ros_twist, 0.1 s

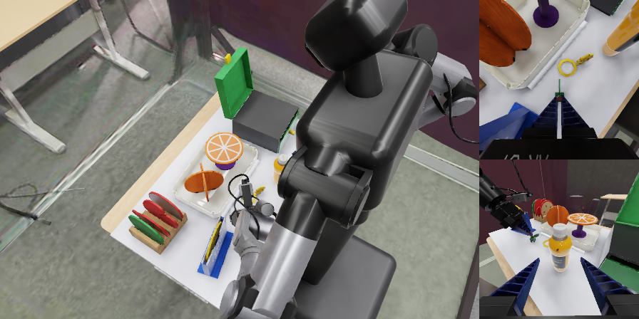R 138 -107 110, 74 62 -26, 65 -76 0, 84. L 199 124 47, 38 -43 -82, -75 -66 0, 9. Camera -57 585 1182, 29 -47 -84, -85 -53 0

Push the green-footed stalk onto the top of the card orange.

right_twist: {linear: {x: 0.000, y: 0.000, z: 0.000}, angular: {x: 0.00, y: 0.00, z: 0.00}}
right_gripper: {position: 0.085}
left_twist: {linear: {x: -0.002, y: 0.002, z: 0.103}, angular: {x: 0.00, y: 0.00, z: 0.00}}
left_gripper: {position: 0.000}
